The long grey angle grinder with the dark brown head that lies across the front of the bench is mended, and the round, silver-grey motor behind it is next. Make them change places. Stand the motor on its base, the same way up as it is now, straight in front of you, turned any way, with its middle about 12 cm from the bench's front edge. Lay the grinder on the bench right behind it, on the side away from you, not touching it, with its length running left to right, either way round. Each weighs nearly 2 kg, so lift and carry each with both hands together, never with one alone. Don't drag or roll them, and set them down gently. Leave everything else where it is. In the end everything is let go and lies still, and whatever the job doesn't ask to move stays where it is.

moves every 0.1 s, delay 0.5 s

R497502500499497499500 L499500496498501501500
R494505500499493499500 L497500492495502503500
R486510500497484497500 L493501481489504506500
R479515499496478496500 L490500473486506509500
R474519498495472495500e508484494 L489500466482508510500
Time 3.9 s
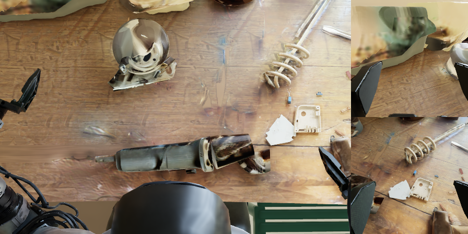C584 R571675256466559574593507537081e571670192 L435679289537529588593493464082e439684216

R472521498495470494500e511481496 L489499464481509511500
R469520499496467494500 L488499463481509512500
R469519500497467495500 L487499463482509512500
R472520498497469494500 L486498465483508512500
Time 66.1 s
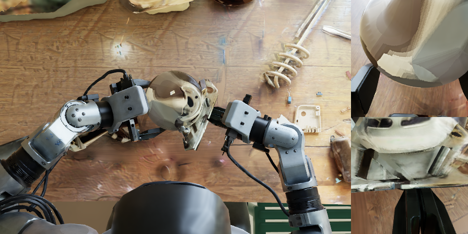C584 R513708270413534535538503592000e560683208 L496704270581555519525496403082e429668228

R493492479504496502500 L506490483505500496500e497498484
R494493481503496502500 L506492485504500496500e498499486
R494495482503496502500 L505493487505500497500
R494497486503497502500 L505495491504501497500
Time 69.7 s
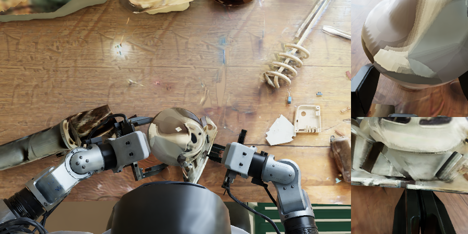C584 R512716253410531530532501595000e559682197 L497711255583549525528500404082e427670214

L499502499
L499502499
L499502499
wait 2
R502500499 L497500499
R505500499 L496499499
R511500497 L491495498
R516499496 L488491499
R525498495 L484484501
R531498493 L482478508504497498500
R532490500496499496514 L476472517505496498500
R532485506494497493507 L473468524506496498500
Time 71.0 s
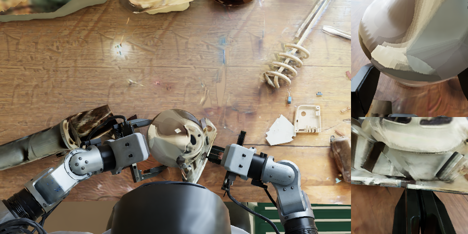C584 R512716252409530529531501595000e559681197 L496712254583551523527499404082e427669214

R521475519492494489512 L466465533506496498500
R511467529491493487506 L461466539506496498500
R496466538491490483517 L454472542506495498500
R486470541490489482513 L449477541506495498500
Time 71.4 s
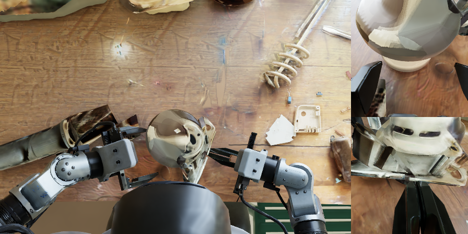C584 R517711251408526529529497596001e562679196 L490709250583553519525496403082e424662212

R474479539490489480520 L443483535506495500500
R468488536490490479514 L439487530506496502500e500505498
R459501526491489477522 L437490517505496506500e500501495
R454512520493490475515 L436492507504495509500
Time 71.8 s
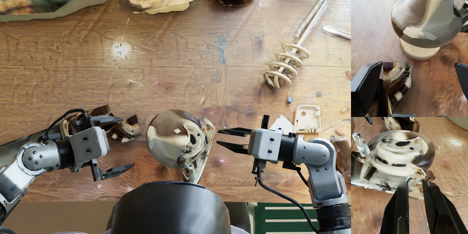C584 R520698259408535517516494598015e570675206 L478701255583552519526495403082e421651213

R451522511496491475521 L437493498504496512500
R450526508498492476514 L440491498506496512500
R457532504500494479517 L447494495506497513500
R463536503501496481510 L453497494505497513500
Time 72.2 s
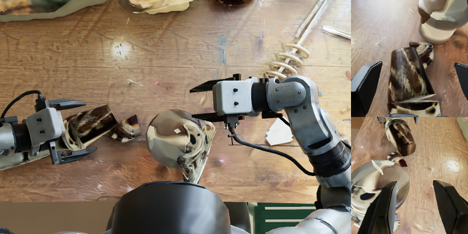C584 R505685272414551497492492599040e568669233 L461698262583552520527494404082e421649213

R471538501503498483512 L461500494505498513500
R473535500504499486508 L465503494504498513500
R484528504504502489507 L473502496504498511500
R491522509503504491500 L479500501504498508500
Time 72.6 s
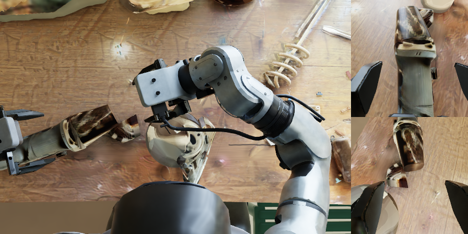C584 R482687271431569478467497594065e550664252 L441699256577562518529492405082e421648211

R500513514503506493500 L487497506505498505500
R504508515502507495500 L491496509505498504500
R508504516501507496500 L493496509505498503500
R508503515501507497500 L494495511506498503500
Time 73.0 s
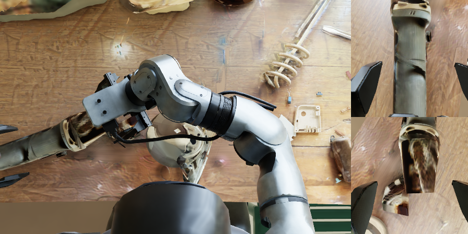C584 R468698264445578472454500589079e534662255 L430701249569571517530494405082e421647209

R507503515501507497500 L494495511506498503500
R507503514501507497500 L494495511505498503500
R506502512501507498500 L495496509504498502500
R503500508500504499500 L497497506503499501500
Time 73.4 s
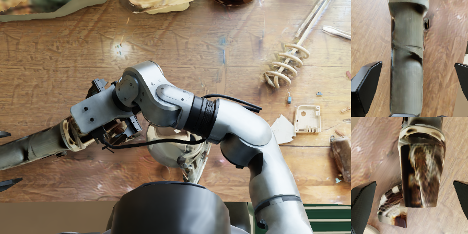C584 R465701263448581472453500588081e529662254 L427702247566573516530494405082e421647208

R502500505 L498498503
R501500502
hold
hold
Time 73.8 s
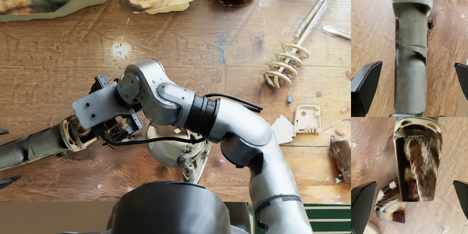C584 R466702266449582475456500590081e529662254 L426702249565574519531497405082e421647208

hold
R498503499 L501503501
R496506498 L502507501
R492515497 L503516499
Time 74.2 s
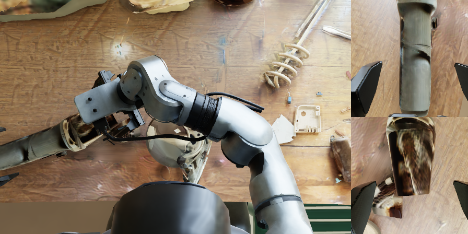C584 R467702268449583476459500591081e529662254 L425701250564574521531500405082e421647209

R489522496 L503523497
R488527495 L503527496497500501500
R488527495 L503528495496500502500
R491524496 L502524494496500502500
R493520496 L502520495496501502500
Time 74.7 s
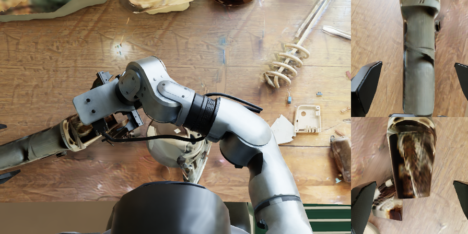C584 R466703267449582476458500591081e528662254 L426702251565573523532502405082e421648209

R497514498 L501514495497501501500
R498510498 L500510496
R500507499501500499494 L499506495498500501486
R501505498500499499494 L500503496499501501486
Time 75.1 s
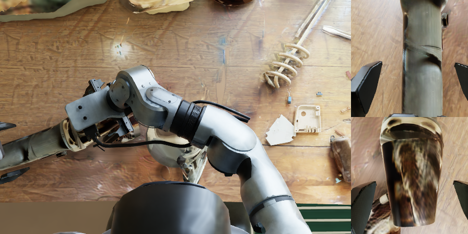C584 R461710265448582476458500591081e523664251 L428709252565573524532502405082e421655209

R501503498 L500502497499501501491
R501503498
R501502498
R500502498 L501501498
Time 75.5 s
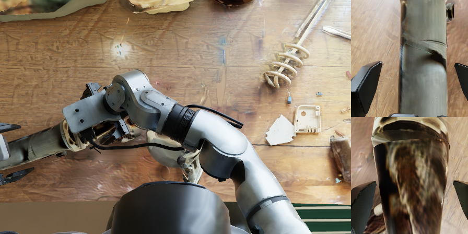C584 R459714265449582476459500591080e520664250 L428713252564573523533501406079e422658210

R500501498
R500501499500500500460 L500500499499501500460
R501501500500500500460 L500500500499500500460
R500500500501500500460 L499500500499500500460
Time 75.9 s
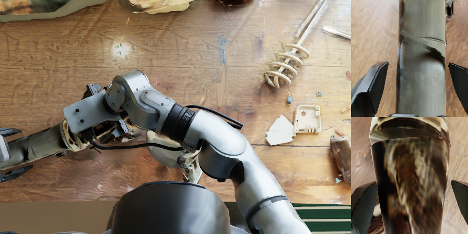C584 R459715265449583477459500591076e520665249 L428714251564574523533500406068e422658210

R500500502501501501460 L500500499500500500460
R500500501501501501460 L500500499499500500460
R499500501500500501460 L500500499500500500460
hold
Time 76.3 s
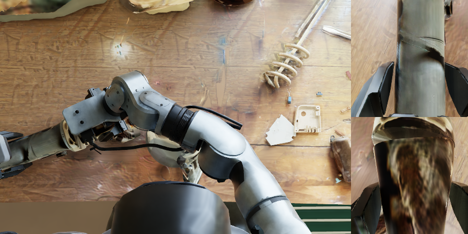C584 R460715264450583476458501591061e520665249 L428714251564574522532500405053e422658210

hold
hold
hold
R500497501 L500497500
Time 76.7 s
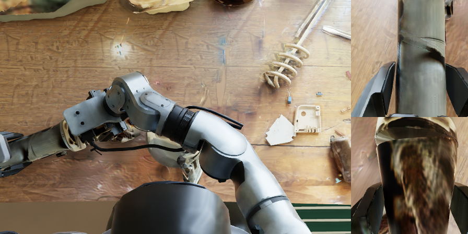C584 R460715264449583476458501591059e520665249 L428714251564574522532500405051e422658210

R500494501 L500494501
R500487503 L500486503
R500480506 L501479507
R500478509 L501478510
R500481510 L502481511503501499490
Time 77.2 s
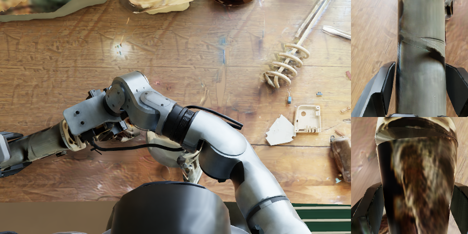C584 R460715264449583476457500590058e520665249 L428714251563574522533500406051e422657210

R500488507 L502488508
R500492506 L501492506
R500494505 L501495505
R500494505 L501495505
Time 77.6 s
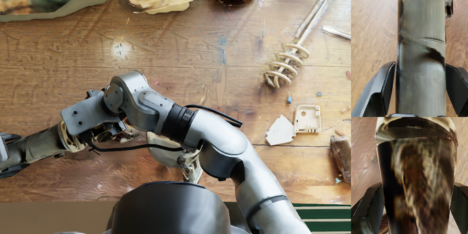C584 R459712263450583475457502590058e520664250 L428711251563575521533498406051e421654209

R500495504 L501495505
R500495504 L501495504
R500496504 L501496504
R500497503 L501496503
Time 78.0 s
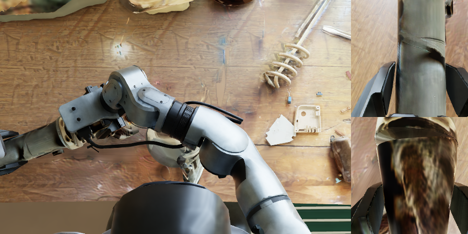C584 R459710264450583475457502590058e520663251 L428708252563575521533498406051e421652210

L501498502
L501498501
hold
hold
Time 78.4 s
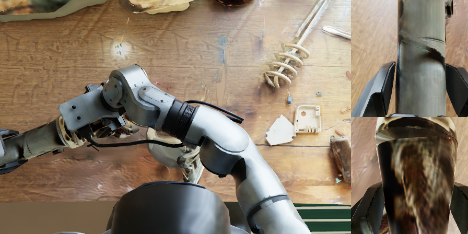C584 R459709265450583475457501590058e521662251 L428708252563574521533499406051e421652210

R504499506 L503498506
R507497511500501499490 L506497512
R516495524500502499490 L514494526500502500490
R523494532499503499490 L520494535499503500490
R532495536499504500490 L530495539499504500490
R538498533499505500490 L535498537498504501490
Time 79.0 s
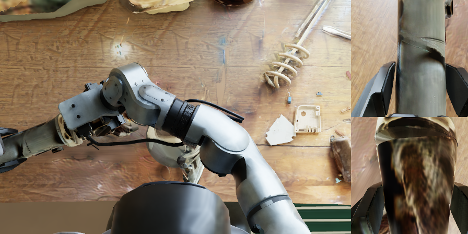C584 R459708266449582476457500590058e521662251 L428707253563574522533500406051e421652210

R546501526498506499490 L543502532497505501490
R549502522499507499490 L547503529498506501490
R552501516499507499490 L551503524498507501490
R553501512499508500490 L552503522498508502490
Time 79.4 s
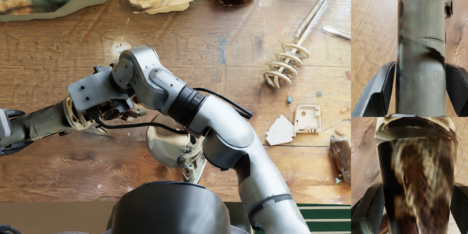C584 R465706275448583478460499592058e523659254 L433704263564574521531501405051e421653215

R555500508500508500490 L554502519499508502490
R555500506500508500490 L554502517499509502490
R554501502500508500490 L554503513500508502490
R553503500500508500490 L554505511500508502490
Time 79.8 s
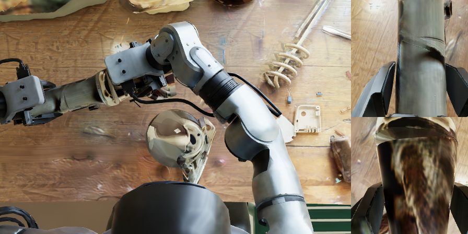C584 R481705285447583481466500594058e533659256 L448704276566573516524500403051e423657224

R548506498500507501490 L549508507501507502490
R542508499501507501490e528497486 L543510507501507502490
R528509500501505501490e518497491 L530510506502505502490
R519510500501504501490 L521511505502504502490
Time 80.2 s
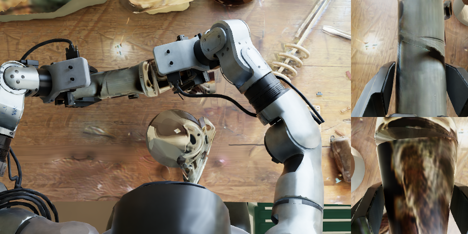C584 R501706288446583486476501597058e548661254 L467705282568573508513499401051e428663233

R508512500 L509512503501502502490
R505510502 L507511504
R502508503 L504507505502501502490
R501507502 L503506504502501502490
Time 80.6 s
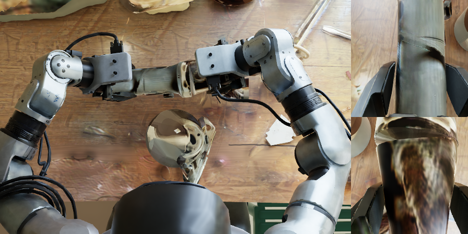C584 R518710288446583490485501599058e559662249 L484708284568573502505498400051e435667241

R501505501 L503504503
R501504501 L503502503
R501504501 L503502502
R501504500 L504501502
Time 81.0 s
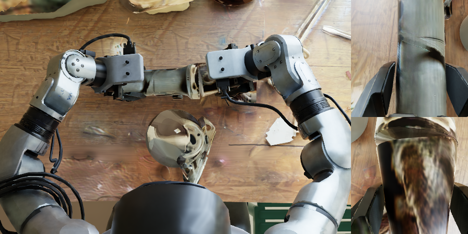C584 R521714287445583492487502599058e561662247 L487713285568573500502498400051e439669242

R501504500 L504501501
R501504499 L504501501
R501504499 L504501501
R501504499 L504501501
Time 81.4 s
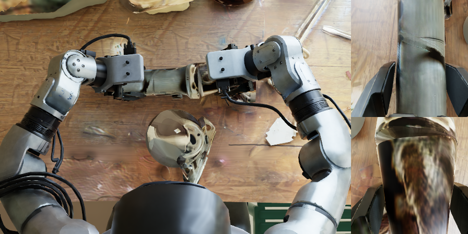C584 R521715288444583492487500599058e560663248 L487714285568574500502498400051e439670243

R501503499 L503501500
R501503498 L503501500
R501503498 L503501499
R501503498 L503501499
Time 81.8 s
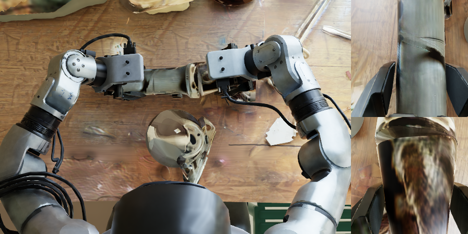C584 R521715288444582493487500599058e560663248 L487714285568574500502499400051e439670243

R500503498 L502501499
R500502498 L502501499
R501503498 L502501499
R500502498 L502501499
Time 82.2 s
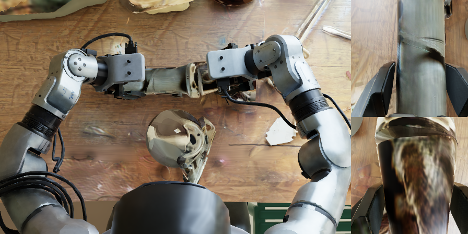C584 R521715288444583493487500599058e560663248 L487714286566575501502499400051e440670243

R500502498 L502501499
R500502498 L502501499
R500502498 L502501499
R500502498 L502501499
R500502498499500500525 L502501499500500499527
R500502498499500500525 L502501499500500499527
R500502498499499500521 L502500499500500499523
R499500497499498500505 L496500502500498501505
R499499498 L496500502
L497500502
L498499501
R502495501 L496496501
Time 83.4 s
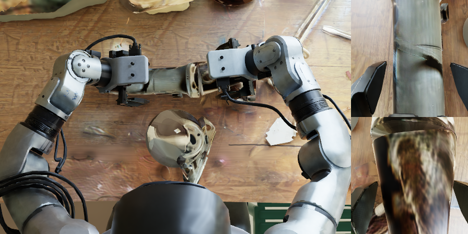C584 R521715289445583494489500599079e560663248 L489714285567574499500499400074e440670243

R504491501 L494492500
R509481502 L490482500
R512471503 L487474499
R517462502 L481466498
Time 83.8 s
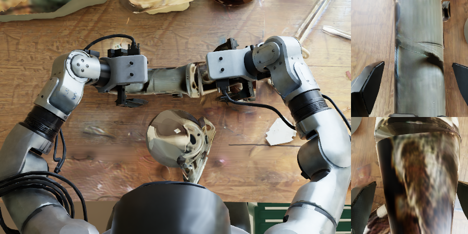C584 R521716288444583493488500599081e560663248 L488714285567574500501499400077e440670243

R520460500 L479461496
R524461497 L477460493
R525462495 L478460490
R520470495e515478492 L483469491
